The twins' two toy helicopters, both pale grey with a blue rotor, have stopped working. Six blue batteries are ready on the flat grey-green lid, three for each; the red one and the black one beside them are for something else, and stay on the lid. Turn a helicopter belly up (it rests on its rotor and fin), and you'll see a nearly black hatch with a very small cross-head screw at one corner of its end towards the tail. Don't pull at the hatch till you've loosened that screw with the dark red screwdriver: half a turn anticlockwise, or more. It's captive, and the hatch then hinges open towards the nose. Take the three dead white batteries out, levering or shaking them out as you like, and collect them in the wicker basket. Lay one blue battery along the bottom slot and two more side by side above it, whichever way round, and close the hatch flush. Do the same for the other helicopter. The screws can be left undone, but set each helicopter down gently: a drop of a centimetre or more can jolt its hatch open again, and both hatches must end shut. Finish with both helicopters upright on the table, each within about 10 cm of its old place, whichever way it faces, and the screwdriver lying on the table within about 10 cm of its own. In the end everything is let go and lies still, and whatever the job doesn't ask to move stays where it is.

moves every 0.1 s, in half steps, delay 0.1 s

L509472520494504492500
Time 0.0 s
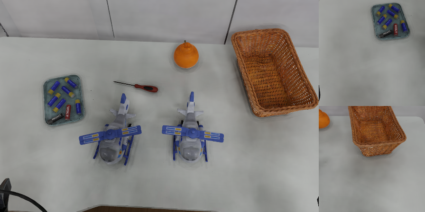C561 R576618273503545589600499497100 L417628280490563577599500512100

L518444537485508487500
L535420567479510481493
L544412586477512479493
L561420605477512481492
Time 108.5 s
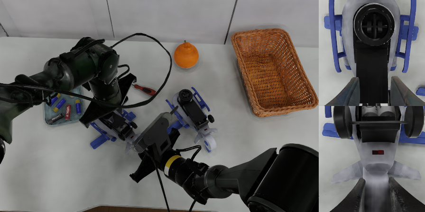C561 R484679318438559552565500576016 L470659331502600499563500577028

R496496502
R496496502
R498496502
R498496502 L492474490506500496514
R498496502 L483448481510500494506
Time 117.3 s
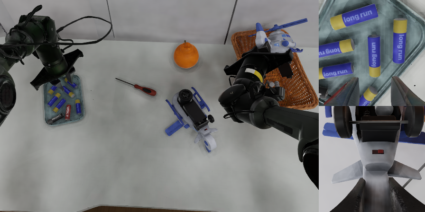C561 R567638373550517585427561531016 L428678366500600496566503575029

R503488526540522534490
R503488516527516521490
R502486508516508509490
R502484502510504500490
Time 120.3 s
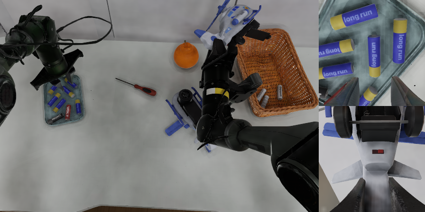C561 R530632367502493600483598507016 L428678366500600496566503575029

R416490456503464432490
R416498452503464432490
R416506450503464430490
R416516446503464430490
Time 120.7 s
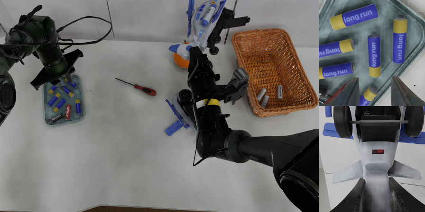C561 R515632360478494597518598510016 L428678366500600496566503575029

R417524444505464430490
R421530439507464432490
R425532437507464432490
R429536433509462432490 L500522502500498500500
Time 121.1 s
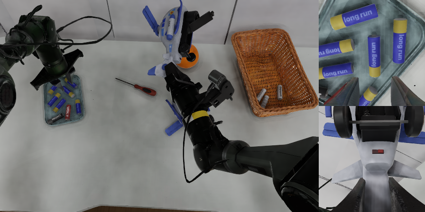C561 R501638350457504590549585520016 L428678366500600496566503575029

R431540431511462431490 L498542502500494500500
R435546429513462433490 L498552502
R439550429513462433490 L498550500
R445556426513460435490 L500540500
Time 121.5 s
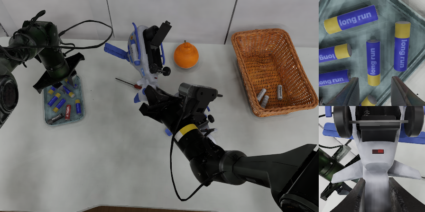C561 R489646338441518578569562538016 L428684366500600496565503576029

R449560424513460435490 L500532500
R453566422513460437490 L500530502
R454570420513458437490 L500530500
R460578418513458437490 L498524500
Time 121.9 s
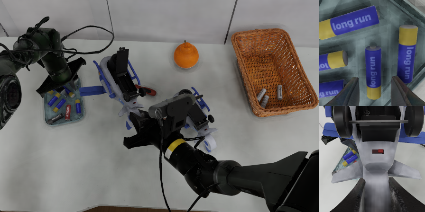C561 R481656325432534564573534560016 L428689366500600496565503576029

R466588415513456435490 L498514498
R474590419511458439490 L498508500
R481588425510460444490 L500504500
R490578450506474464490 L500504500500498500480
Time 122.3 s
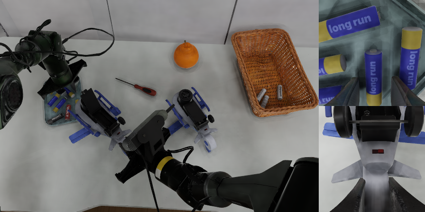C561 R476670311431553549561506579016 L428690366500600496565503576029

R495568474503488480490 L500504500500498500480
R500544492500498494490 L500504500500498500490
R500524504
R500510508
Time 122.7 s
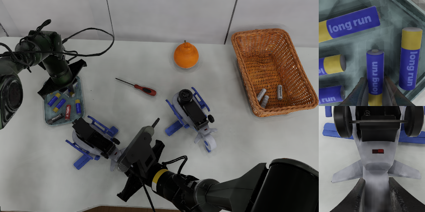C561 R475679307433559545555500583016 L428690366500600496564503577013

R502514508
R504512506 L500504500500500500504
R506510504
R508510504
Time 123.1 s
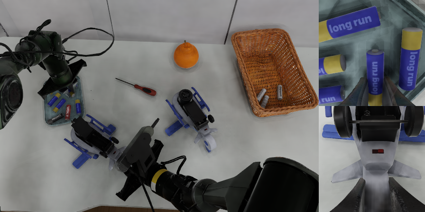C561 R474679308432557546556500583016 L428690366500600496564503577013

R508512504
R508512504
R508512502
R508510502
R508510502
R508510502
R506508500
R506508500
R506508500
R506508500
R504508500
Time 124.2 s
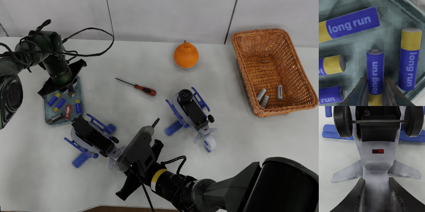C561 R474679308432557546556501583016 L428690366500600497564502577013

R504508500
R504506500
R504506500
R504506498
R504506498
R504506500
R504504500
R504504500
R504504500
R502504500
R502504500
R502504498
R502504500
R502504500
R502504500
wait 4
L506466494
L511434487498498500500
L544408456498494496500
L579384430498492494500
L612380415500492492500
L628388410502494492500
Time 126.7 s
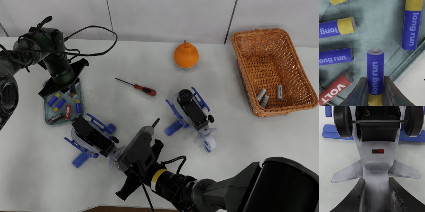C561 R474679308432557546556501583016 L437679358501600495562503578013

L626402400502496494500
L621408391502496494500
L605418375502494496500
L590424364502494498500
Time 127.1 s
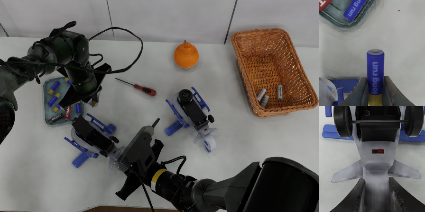C561 R474679308432557546556501583016 L457668342502600496561501579013

L548444364502490502500
L510462371502488504500
L486486411502490504500
L480500451504492504500
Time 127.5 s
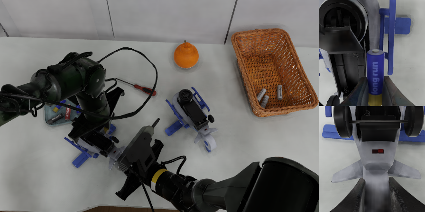C561 R474679308432557546556501583016 L462664319500600494557505582013

L489496484506496502500
L498486498508498500500
L500478502506500498500
L500478504506500498500
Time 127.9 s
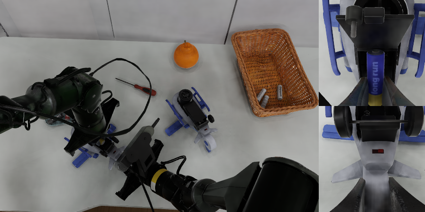C561 R474679308432557546556501583016 L460666317499600494556506583013

L500478504
L500476504
L500480502
L500488502
